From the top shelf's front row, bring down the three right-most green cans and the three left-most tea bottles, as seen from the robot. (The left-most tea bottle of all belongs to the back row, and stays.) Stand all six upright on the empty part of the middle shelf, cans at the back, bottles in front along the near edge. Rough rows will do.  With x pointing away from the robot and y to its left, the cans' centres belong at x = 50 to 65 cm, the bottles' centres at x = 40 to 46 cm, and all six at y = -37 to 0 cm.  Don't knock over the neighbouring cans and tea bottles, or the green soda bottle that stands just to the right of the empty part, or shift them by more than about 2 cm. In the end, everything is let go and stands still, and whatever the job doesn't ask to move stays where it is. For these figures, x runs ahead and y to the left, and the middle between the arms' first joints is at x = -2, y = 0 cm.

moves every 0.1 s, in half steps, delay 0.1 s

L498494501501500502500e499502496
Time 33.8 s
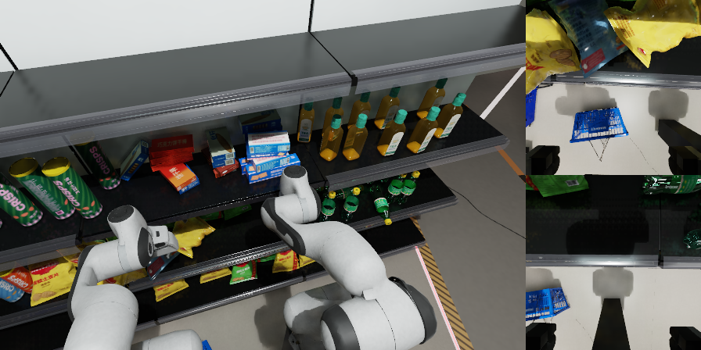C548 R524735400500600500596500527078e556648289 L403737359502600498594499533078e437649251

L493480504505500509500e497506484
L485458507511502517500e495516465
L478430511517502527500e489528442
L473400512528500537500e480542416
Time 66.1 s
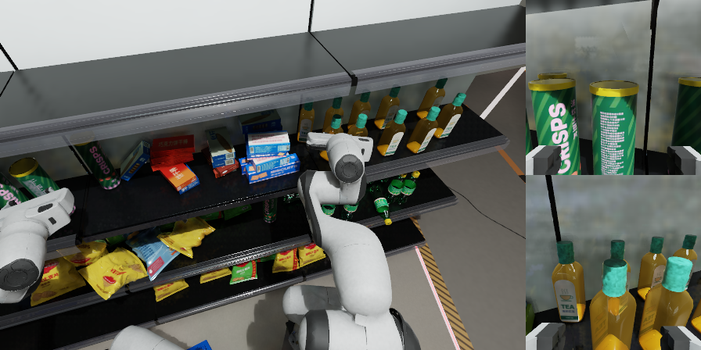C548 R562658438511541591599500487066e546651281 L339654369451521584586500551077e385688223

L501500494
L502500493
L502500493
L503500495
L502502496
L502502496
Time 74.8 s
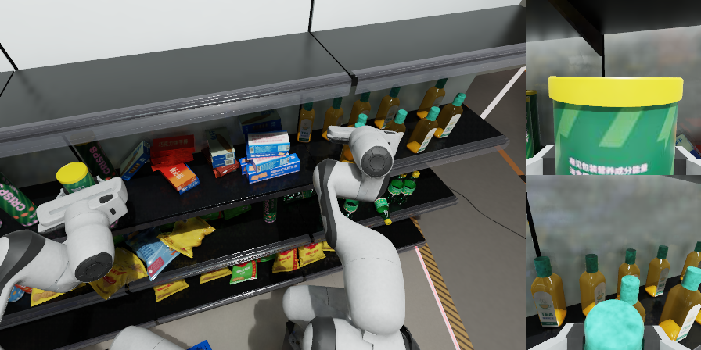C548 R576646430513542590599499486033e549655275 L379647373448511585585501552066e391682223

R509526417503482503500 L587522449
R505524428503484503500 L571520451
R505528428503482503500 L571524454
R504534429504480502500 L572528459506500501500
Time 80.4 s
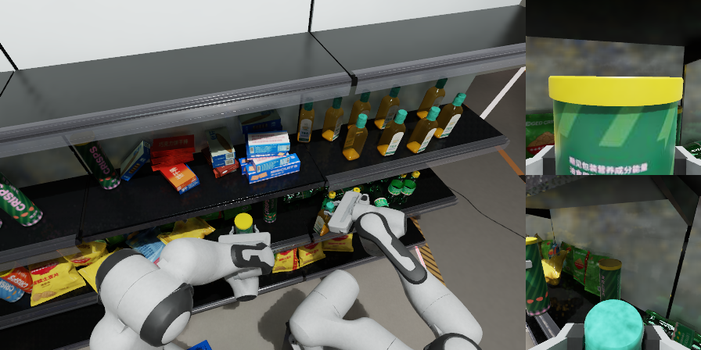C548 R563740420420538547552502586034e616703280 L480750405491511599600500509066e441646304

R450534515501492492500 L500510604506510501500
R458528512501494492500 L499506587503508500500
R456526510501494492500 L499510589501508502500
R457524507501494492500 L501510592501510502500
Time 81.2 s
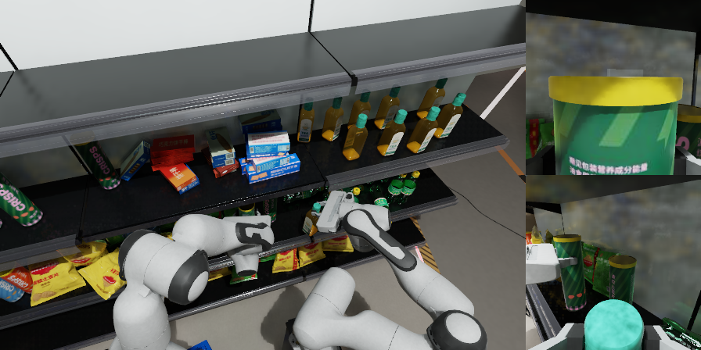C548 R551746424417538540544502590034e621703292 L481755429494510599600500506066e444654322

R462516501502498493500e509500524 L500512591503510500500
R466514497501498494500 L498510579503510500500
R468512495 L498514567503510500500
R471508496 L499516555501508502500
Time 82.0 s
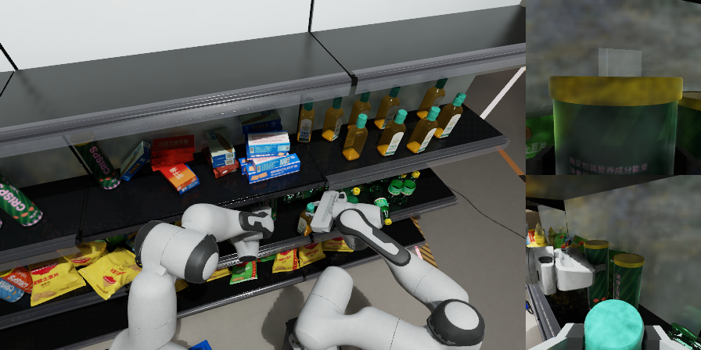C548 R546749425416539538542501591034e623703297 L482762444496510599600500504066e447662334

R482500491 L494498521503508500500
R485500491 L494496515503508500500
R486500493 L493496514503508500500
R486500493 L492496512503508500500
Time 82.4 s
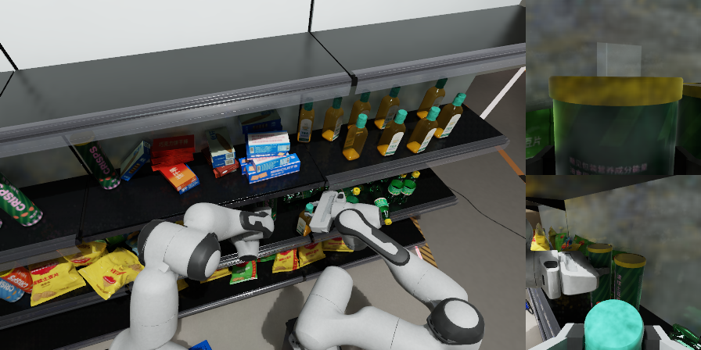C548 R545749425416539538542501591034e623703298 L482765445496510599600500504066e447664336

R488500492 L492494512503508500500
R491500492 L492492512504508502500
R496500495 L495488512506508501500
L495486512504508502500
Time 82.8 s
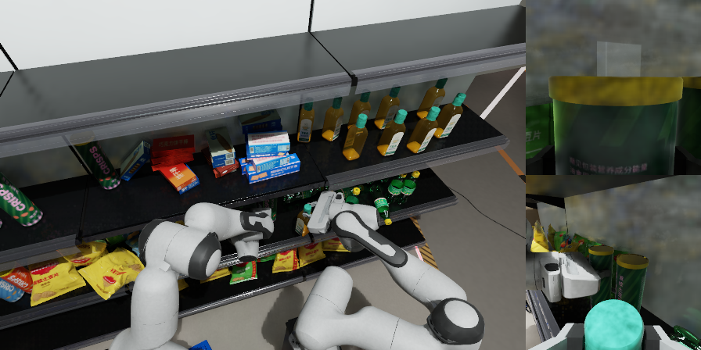C548 R543749424417540539542500591034e623703298 L482766445496511599600500504066e447664336

R504500499 L493486511506508501500
R504500499 L493486511506506501500
R504500499 L493486511504506499500
L493486511503506500500
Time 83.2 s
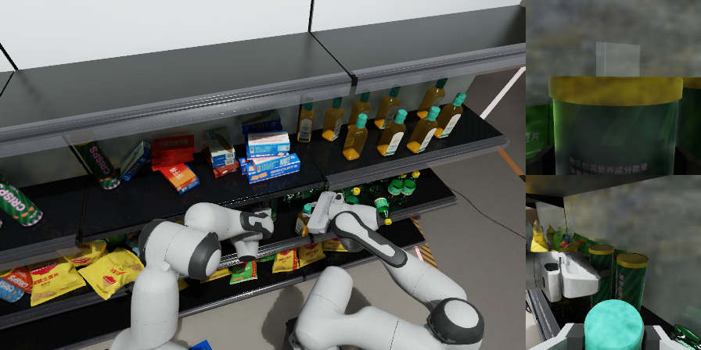C548 R543749424417540539543500590034e623703298 L481766446498510599600500502066e447665336

L496488508
L498492504
L500494500
L503496497
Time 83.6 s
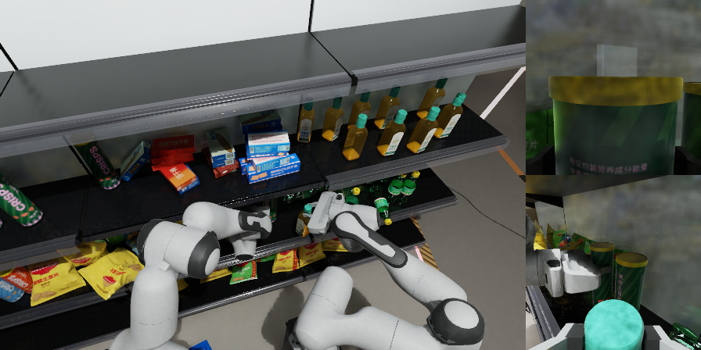C548 R544749424417540539543500590034e623703297 L481765447499509600600500501066e446665337

L502498496
L502498496
L502498496
L502496496
L500496497
L500494497
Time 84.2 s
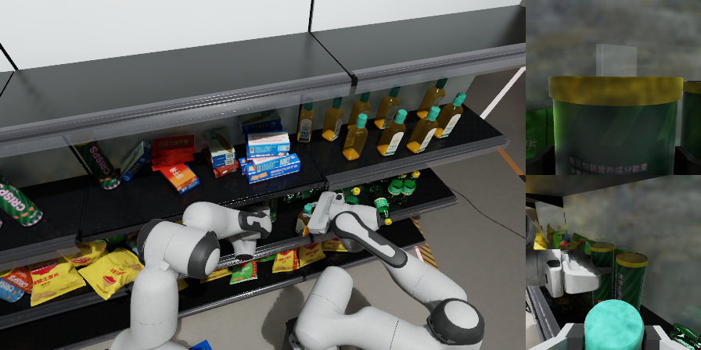C548 R544749424417540539543500590034e623703297 L481765447500509600600500500066e446664337

L500494497
L500494497
L500494497500500500514
L500496497500500500512
L500498497500500500510
L500502497
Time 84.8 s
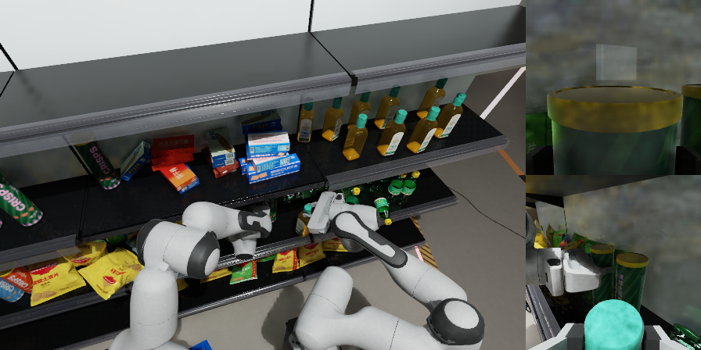C548 R543749424417540539543500590034e623703297 L481764447500509600600500500077e446664336

L499506496
L499506496
R496500501 L499504470
R490502500500498500500 L499500446
R481504502 L499492418
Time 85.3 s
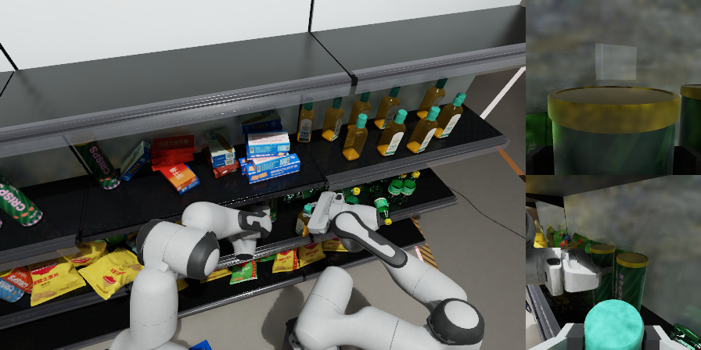C548 R543749423417540539543500590034e623703298 L481765444501511599600500499077e446662334

R474506503 L498480400
R468508505500496500500 L495472390
R474508506 L491474414506494501500
R468510508 L490470415504492499500
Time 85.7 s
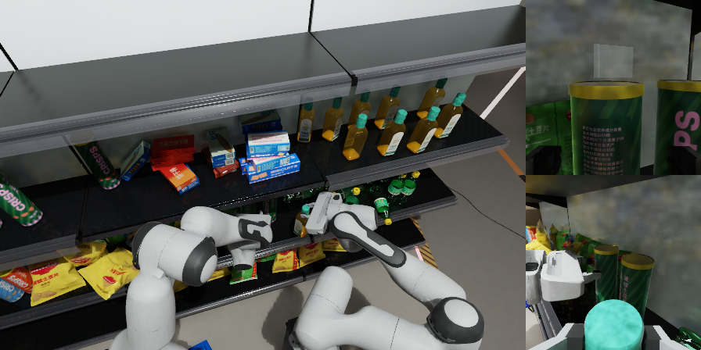C548 R540749423416540537540500592034e623703299 L482763431503511599600500497077e446658328

R464512509 L488468414504492499500
R458516509499500498500 L488466404504492499500
R464518506 L489470418504492499500
R458518506 L485456419504490499500
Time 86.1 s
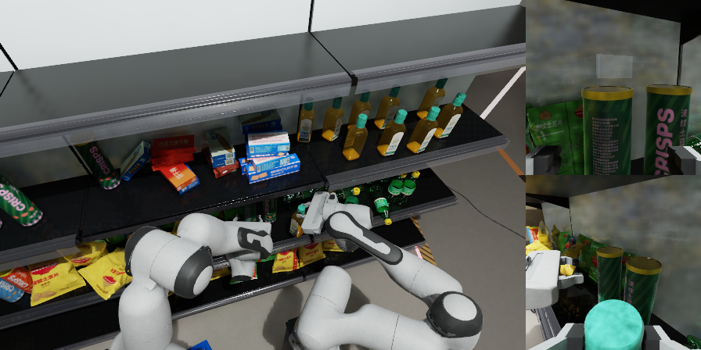C548 R535749423415540536539500592034e624702303 L482761421503511599600500497077e445654321

R453518505499500498500 L482444422503488500500
R444520505e508496560 L481432417503486500500
R453518505 L484438430504488502500
R446518503500500500500 L482432432503486503500
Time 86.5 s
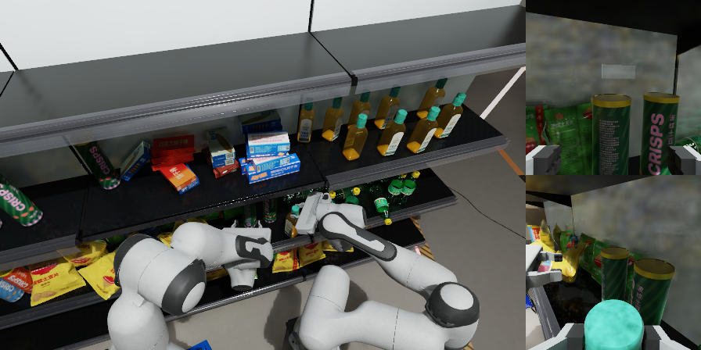C548 R528751423415540535538500593034e625702309 L482754412500510599600498500077e443649311

R440518503 L480428431501484504500
R432520502500498500500 L478422430498482504500
R442518502 L482434440498486504500
R437520503 L479428440498486504500
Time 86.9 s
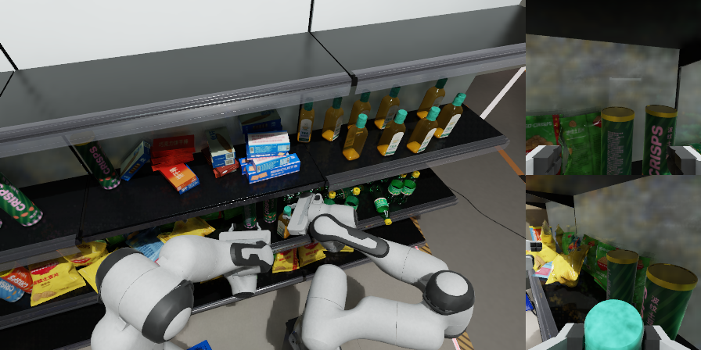C548 R520752422414539533536500593034e626702317 L480745404494510599600498506077e439644299

R436522504497500497500 L474424441498484504500
R426524501 L472418438498482504500
R439524501 L477430447498486504500
R442526502499500496500 L471426449499486506500
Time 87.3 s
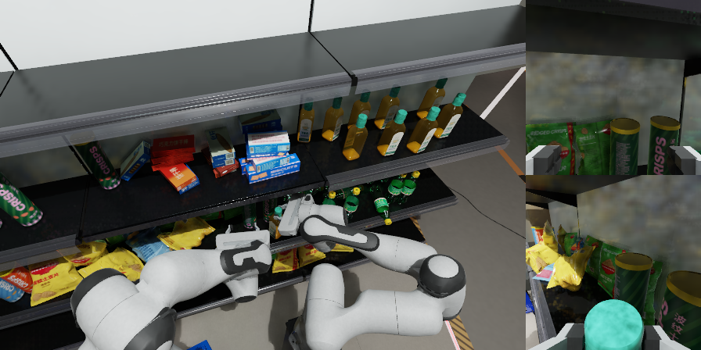C548 R510753422414539532535500594034e625700328 L478735397488511599599498512077e433642286

R446526501 L462424451498486504500
R446528503497500497500 L458416452498484504500
R456524503 L463430458498486504500
R460526505 L457426463500486503500
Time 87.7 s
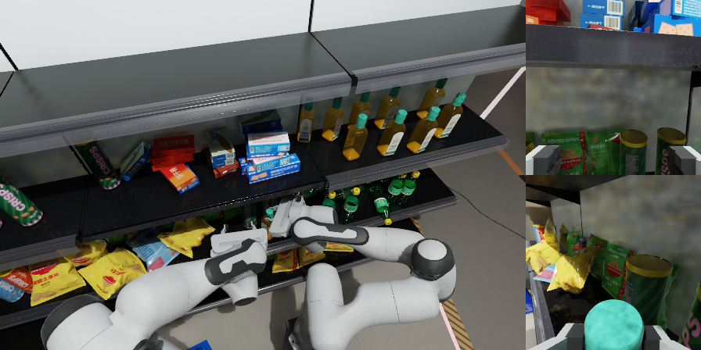C548 R501755421413539530533500594034e622698339 L475724392483511598599499517077e427643272

R464528509 L451426465500484503500
R465530511 L445420468497482503500
R470528511497502497500 L451434473497486503500
R475530513 L448430475497486503500
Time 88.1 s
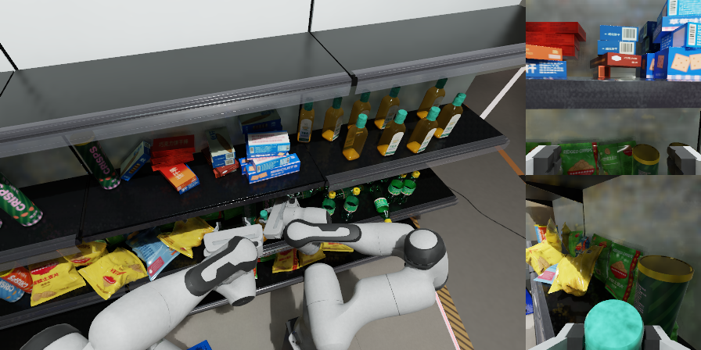C548 R496756420413539530532499595034e620698346 L469713389477510597597499523077e421645261

R481532515 L442430477498486501500
R486536514 L438424478497484503500
R489532515 L446438482496486501500
R493530514 L442438483496486501500
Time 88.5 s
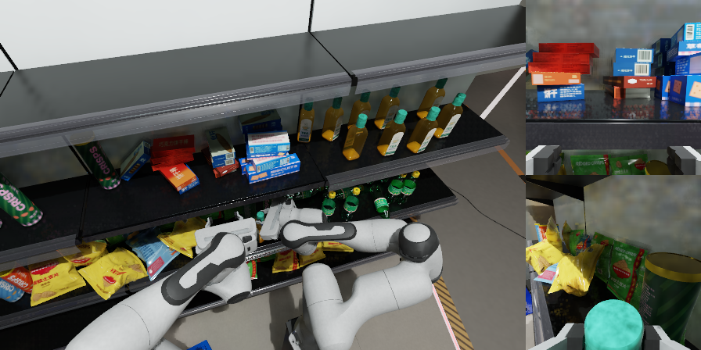C548 R493759420413539529532500595034e618699351 L462701387472509596596499528077e415650251

R496528514 L435438484496486501500
R500528513 L425436484496486501500
R500524513 L435448487496488501500
R499524511 L428448485496488501500
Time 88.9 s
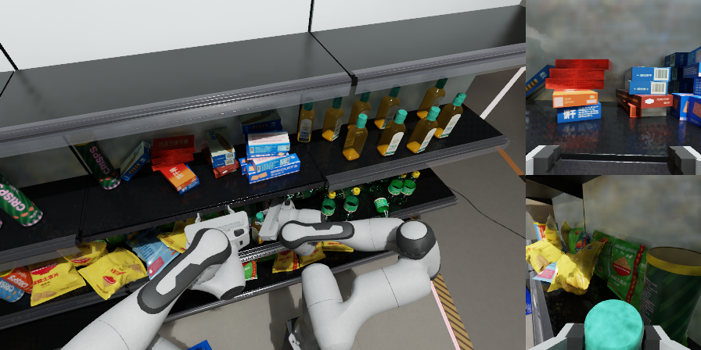C548 R493761420413540529532501595034e618699352 L455693386468508594595499532077e411653245

R499524511 L422448481496488501500
R497524513 L412446482494486502500e494546433
R497524513 L425458481493488501500e498540442
R497522513 L421458480494490499500
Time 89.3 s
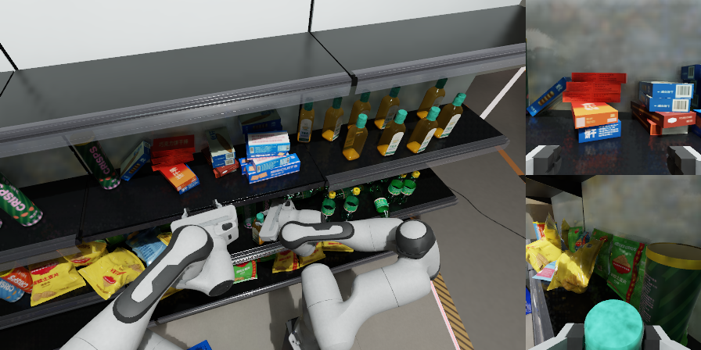C548 R493762420413540529533501594034e618699353 L446685385464509593593499536077e408658238

R496522511 L418460479494490499500
R496522511 L407458478494490499500
R496520511 L421466480493490501500
R496520511 L420466478494492499500
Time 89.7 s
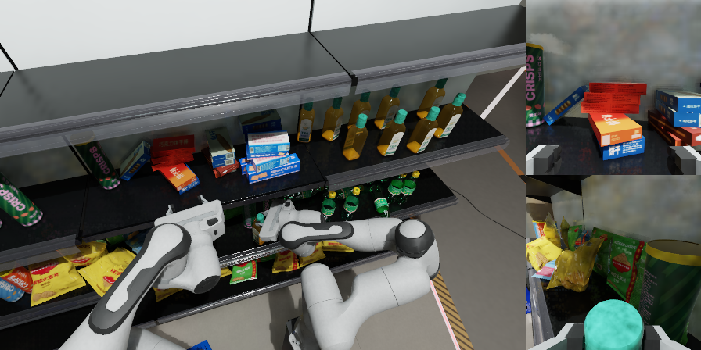C548 R493763420414541529533501594034e618699353 L435679384461509592592499539077e407663232

R496518511 L416466476494492499500
R496518511 L407466475493490501500
R496518511 L421472480493492501500
R496516511503502500534 L420470478494492499500
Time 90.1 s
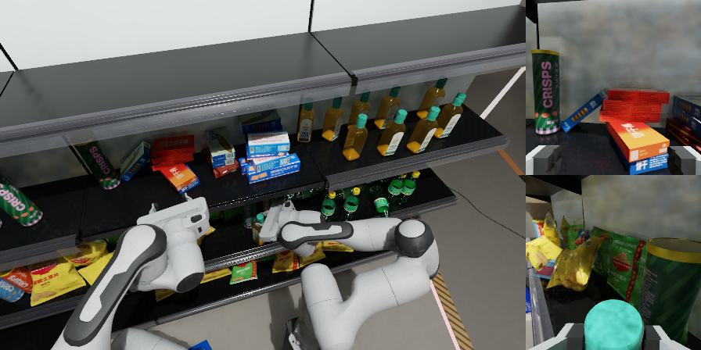C548 R493763421414541530533501594034e617700354 L424674382458510590591499542077e406668228

R495514509503500500534 L417470478494492499500
R495508507501500502523 L407466478493492498500
R497504505 L425472481494494499500
R512494498 L421470482494494499500
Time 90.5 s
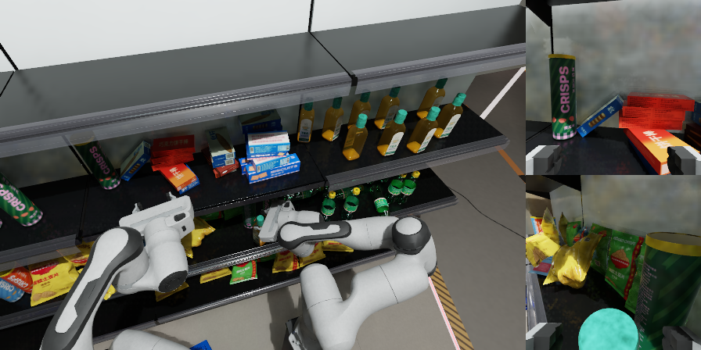C548 R493766422414542530533499594065e617700355 L413671380456511589590499544077e406672224

R526486494 L417470481494494499500
R537480488 L408468480494494499500
R561472483497502503500 L401468478493494498500
R580462478 L398468477494494499500
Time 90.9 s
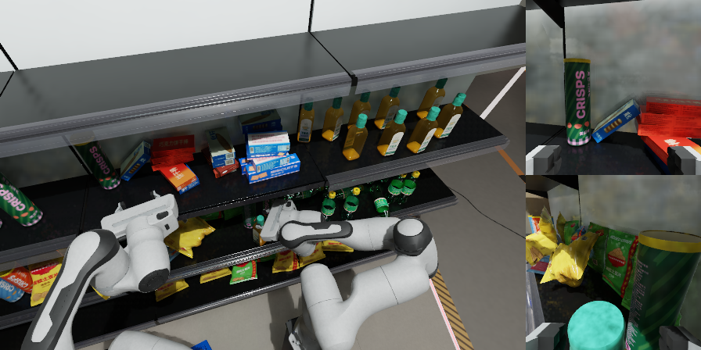C548 R497765423415542531534499594064e619700350 L402667378455513588589499545077e405675222

R591458475498502501500 L401470478494494499500
R597462477500502500500 L407472478494494499500
R597466482499502498500e535522347 L411474480494494499500
R595472486499502498500e526530359 L414474480494494499500
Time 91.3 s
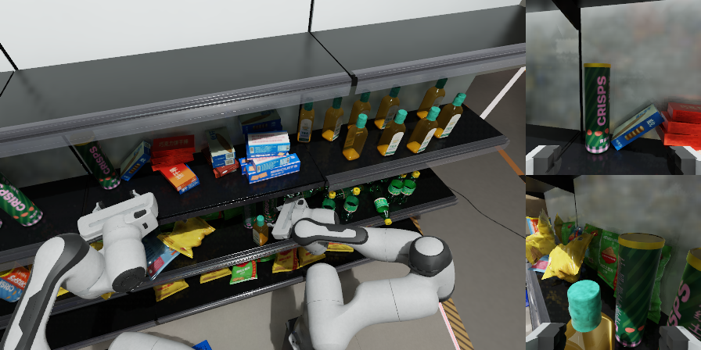C548 R511761423416544533536499593064e623699334 L390664375453514587588499547077e405677220

R569476490 L431478482494496499500
R568478501496506501500 L432480484494496499500
R570478510497506500500 L429480483494496499500
R580482515496506495500e502522423 L422480481494496499500
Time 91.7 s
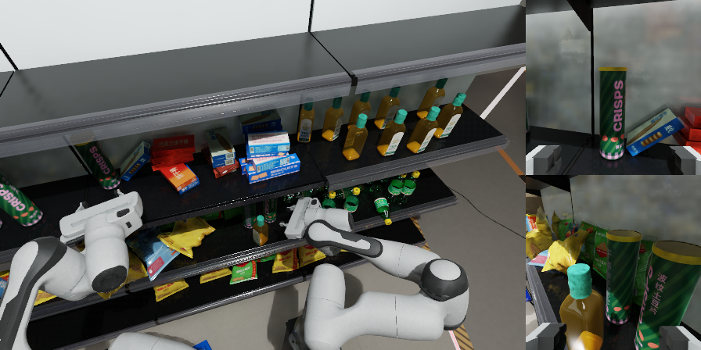C548 R523760423418545535539499592064e626701319 L381662374452515587588499548077e404678220

R570484512496504495500 L432482484494496499500
R573478507496508498500 L432484484494496499500
R578468503494512499500 L432484484494496499500
R585462500494516499500 L426484483494496499500
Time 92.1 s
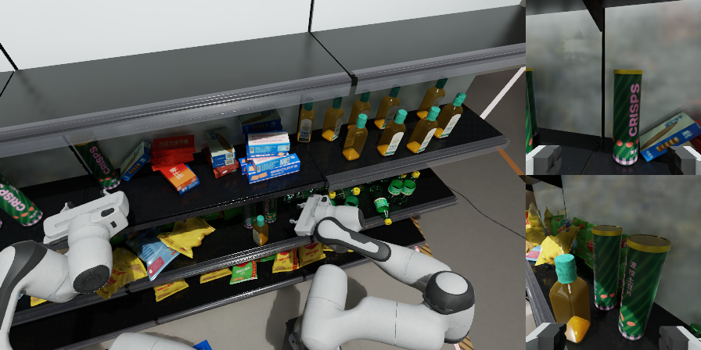C548 R535758426421547538543498590064e625701311 L372660372452516586587499549077e403679220

R571466495494512499500 L436486485494496499500
R569460487494514499500 L435486487494496499500
R568452482494518499500 L436486488494496499500
R574444480493520501500 L430484488494496499500
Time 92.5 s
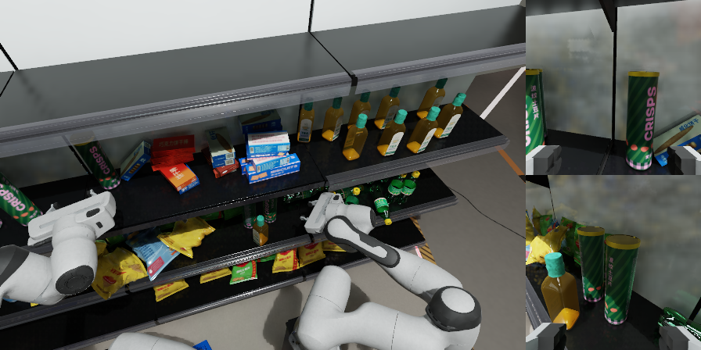C548 R547754427425548545550498587064e623701301 L364659370451516585586499550077e402679219

R559452477493518501500 L438486491
R557448469494518502500 L440486493
R554444465493520504500 L439488496
R557436459493522504500 L435488497494498499500
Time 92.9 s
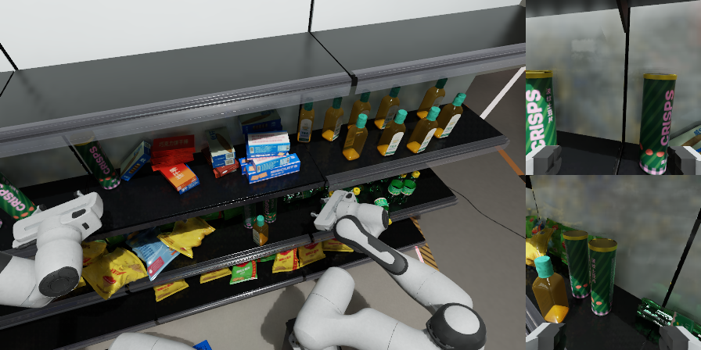C548 R558747427431550552559497581064e619699290 L357657368450517585586499551077e401680219

R543446462494518505500 L443488500494498499500
R542444457494520505500 L444488502494500499500
R541442453494522505500 L444486505493500501500
R546434452494524505500 L440486506493500501500
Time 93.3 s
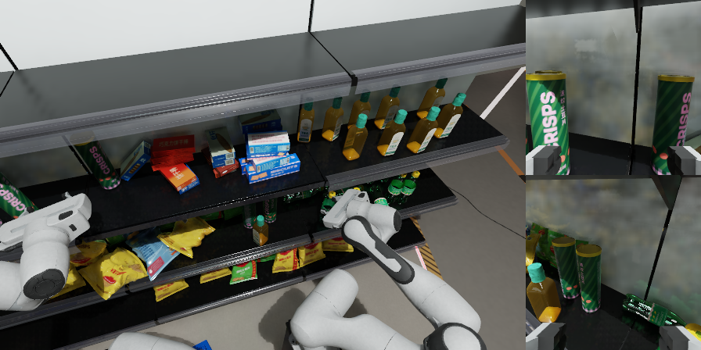C548 R567738424437550559567497574064e614698280 L350657366449517584585499552077e400681219

R534446456494520505500e449516420 L447488508494500499500
R534446454494520505500e448520421 L447488508
R534442454494520505500 L445488506494500499500
R537434451495524504500 L443488506493498501500
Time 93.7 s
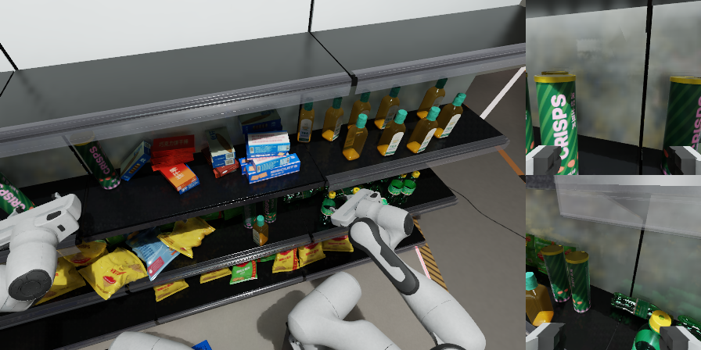C548 R576728420445550567576498565064e606698270 L343656365449518584585498552077e397682220

R530446455495520504500 L448488506493498501500
R530442457495522504500 L450490508493498501500
R528440461494522505500 L450490508493500501500
R529430466494524505500 L445490506493500501500
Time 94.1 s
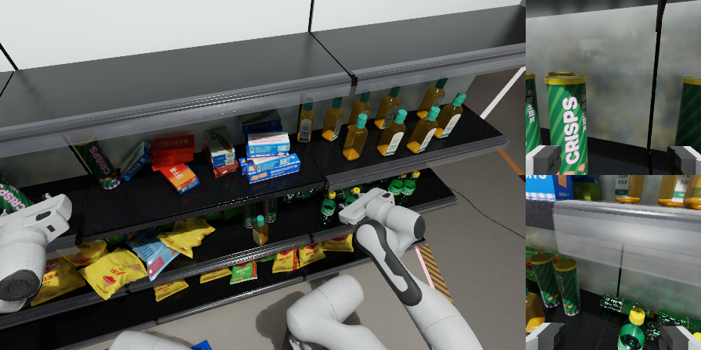C548 R583719417452549573582497557064e601698264 L338656364448518584585498553077e395682221

R521444469493520504500 L452490508
R524440475491522502500 L452490508
R524434482490522503500 L452490508
R528424487490526503500 L448490506
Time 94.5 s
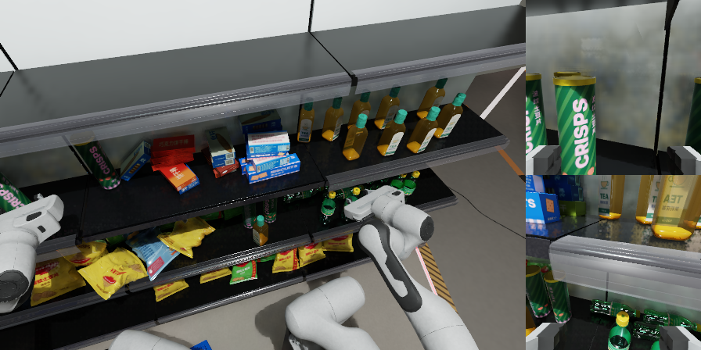C548 R587708415460548578588497547064e596697260 L333656363448519583585499553077e393683221

R522440489490522503500 L454490507
R520442496488522502500 L455488506496498501500
R518442506486522501500 L457488507
R519436513484526500500 L455488506
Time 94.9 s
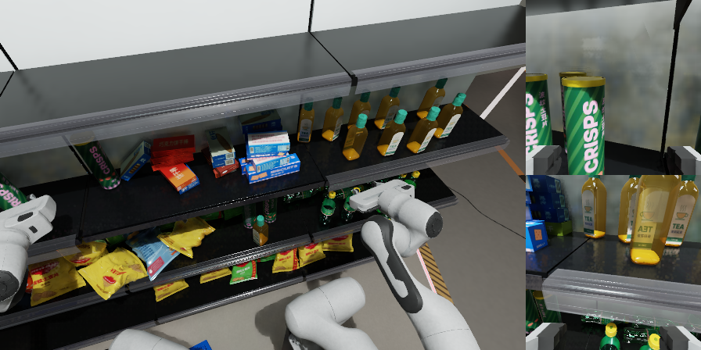C548 R591693414467545583593498537064e593693259 L328655363448519583585498553077e391683222

R516452516483522498500 L460490507
R512454527480522498500 L460490507
R506454536480524498500 L460490507
R506444545480526498500 L458490506
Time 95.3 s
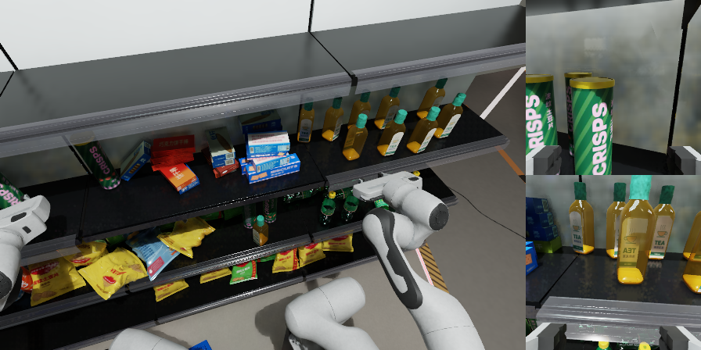C548 R593684416473546585595499530064e591688261 L325655362448519583584498554077e390684223

R503456541482522497500 L461490506
R498454551483522498500 L463490505
R496452558483522498500 L464490506
R493446560484522500500 L463490505
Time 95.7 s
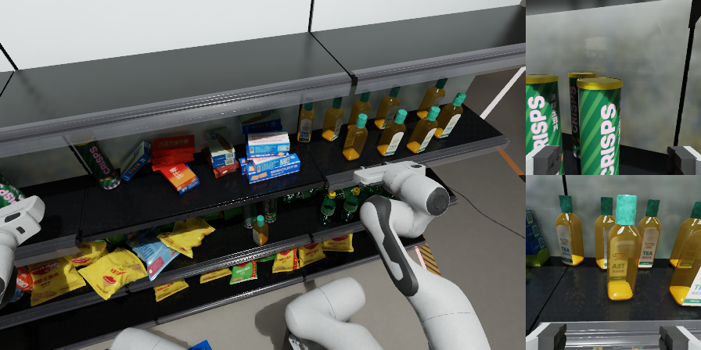C548 R593673421481548586597499522064e588679265 L321655362448519583584498554077e388684223

R493456558486520499500 L465490505
R492464556486518499500 L468490505
R492474550486516499500 L474488506496498501500
R493482545487514500500 L475488505
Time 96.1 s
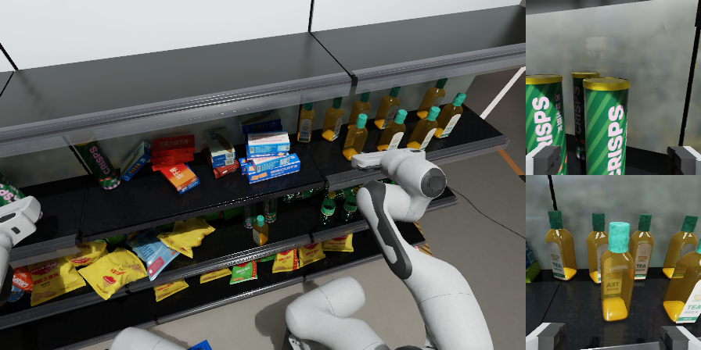C548 R591664427486549586599499517064e586670271 L319655362447519583584498554077e387684224

R493486542487514500500 L477490506
R494492536488512502500 L477490506
R494498531488512502500 L477492506
R494502528488510502500 L477490506
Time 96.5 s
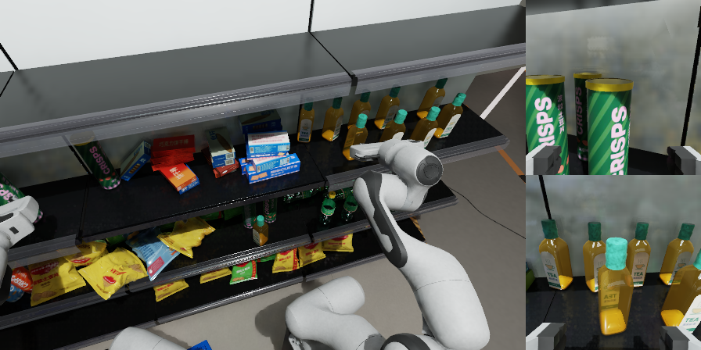C548 R591659430489550586599499514064e584666275 L318655362447519583584498554077e387684224

R495502525488510502500 L478490508494500502500
R495502525488510502500 L479490507494500502500
R493502526488510502500 L479490507
R493508524488510502500 L479490507
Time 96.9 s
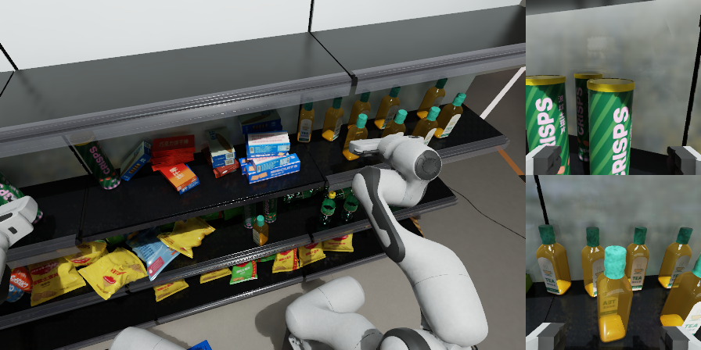C548 R590657432490550586599499512064e583664277 L317655362447519583584498554077e387684224

R495514519488508502500 L481492505
R496518517488508502500 L482492507
R499520514488506502500 L488496507
R497520513488506502500 L492498506
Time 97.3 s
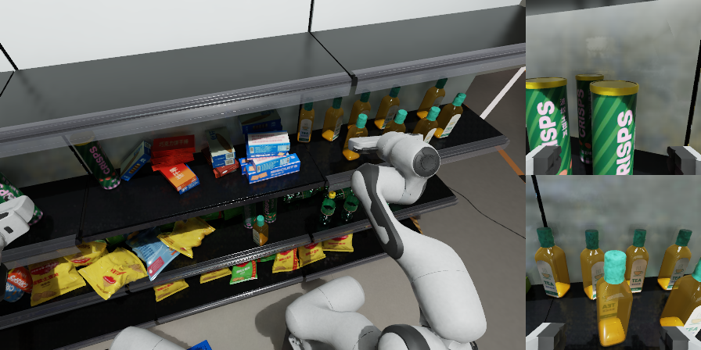C548 R590656433491550586599499512064e583663278 L315654362448520583585499553077e386684225

R497520513488506502500 L498500504
R497516513488506502500
R499512508492506499500
R503506503494504499500 L501502494
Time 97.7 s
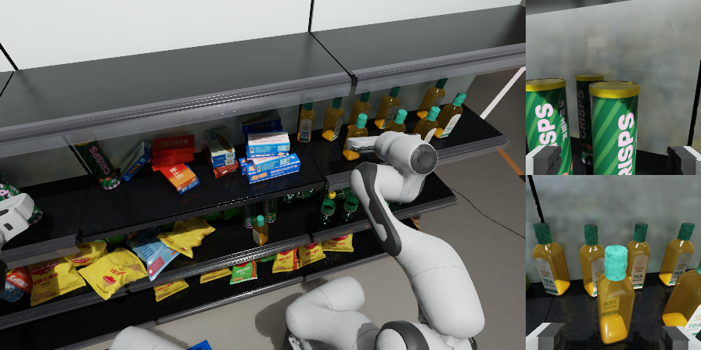C548 R589658435491554584599501510064e582661279 L315654363447521582584501554077e386682226

R504502499 L501500494
R506500495 L501500494
R505500493 L501502494
R502500493 L502502493
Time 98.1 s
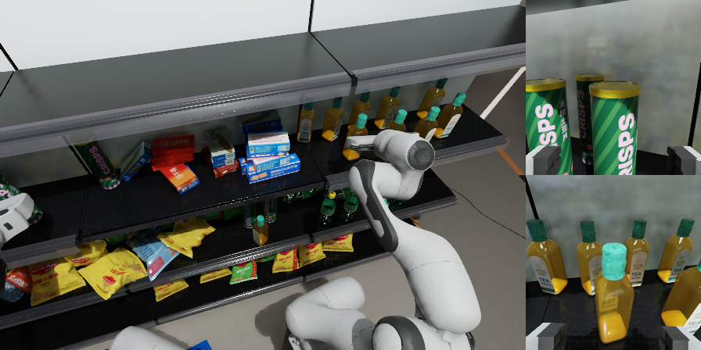C548 R590659435493555583600500508064e580660280 L314654363447521582584501554077e386682227

R499500496 L502502493
R496500495 L503502495
R496500495 L502502496
R496500495 L503502497
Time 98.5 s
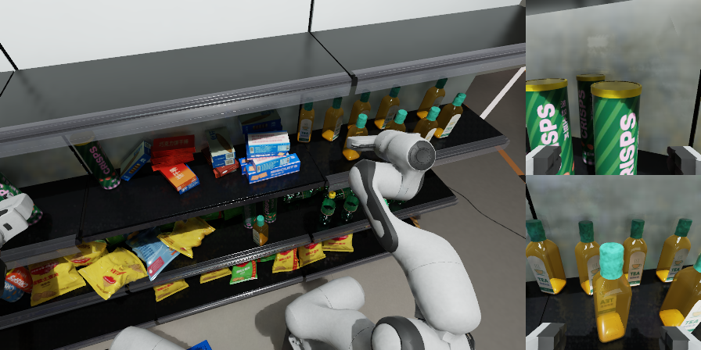C548 R590659435493555583600500508064e580660280 L314654363447521582584501555077e386682226

R496500495 L504502499
R497500497 L504502499
R496502514 L499510511507500502500
R496502529 L492518522511500504500
R494502559 L479530546516500510500
R494502588 L466538569517502514500
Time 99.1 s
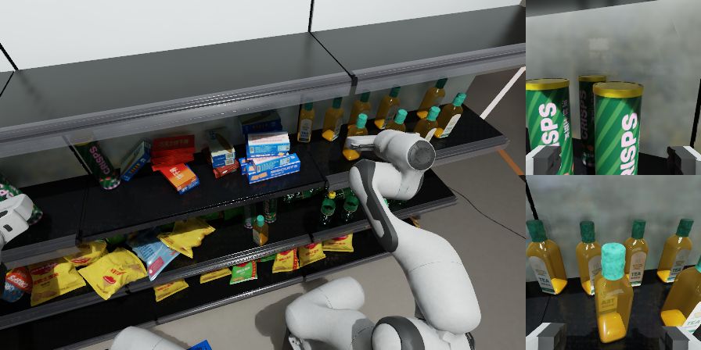C548 R589659436492555583600501509064e581659282 L313656363446516582583499555077e384682228

R497502609 L454526589513502513500
R498500621 L445506600508502509500
R502498615 L447488596504502507500
R503494604502504493500 L448482585501500507500
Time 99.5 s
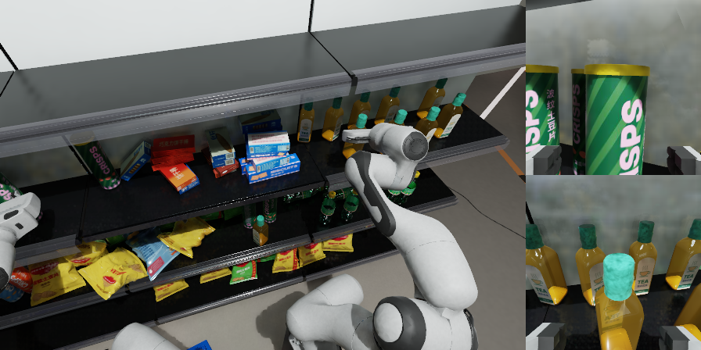C548 R587660448490555583599503510064e582655291 L308661374447511584584497553077e376684234

R506492583502504493500 L455484565501498507500
R506492567502502493500 L461486550499496508500
R508494548503502495500 L471488534499494508500
R510494534503500495500 L479490522498494507500
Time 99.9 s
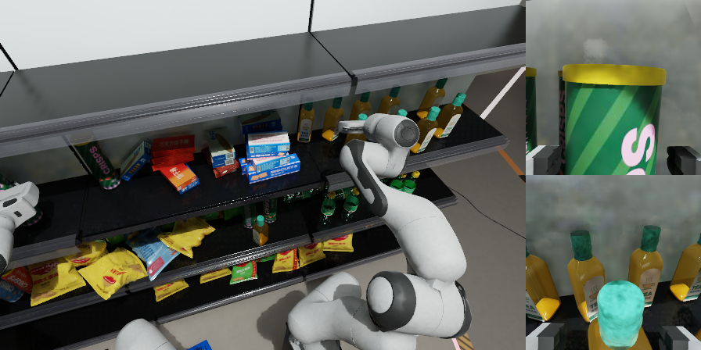C548 R586659456491556583600502509064e581652300 L304660381448509585585497552077e370685241

R510496525503500495500 L486492517498494507500
R511496520 L487494516497496505500
R508498519 L487496516497496505500
R507498518 L488496517497496505500
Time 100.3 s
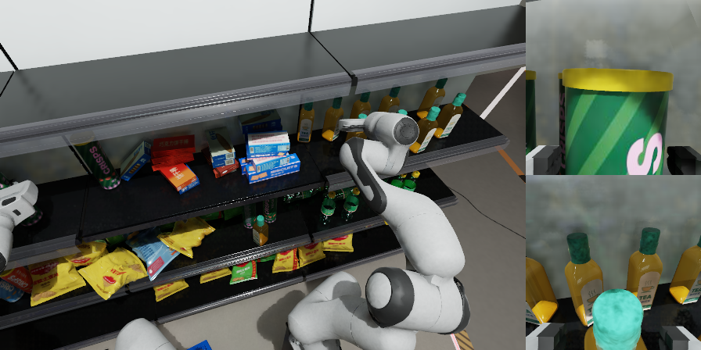C548 R587659457492555583600502509064e581651302 L303660381448509585585497553077e369684242

R505498519502500496495 L490496516497496505495
R504500515503500497495 L496494514498498504495
R500500510502502499490 L496496508498498501490
R501500504500502500490 L498498501500500500490
